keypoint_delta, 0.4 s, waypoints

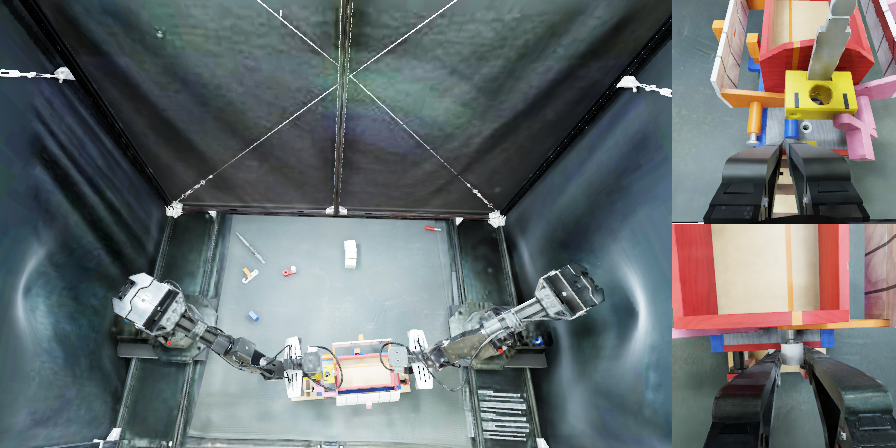R 215 1155 129, -43 90 -3, -6 1 100, 16. L -26 1153 117, 67 74 5, 9 -2 -100, 0. Camera 1235, 2 89 45, 100 -2 0

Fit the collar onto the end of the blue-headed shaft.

R490500499497500516499500484 L499501499500500498501500498
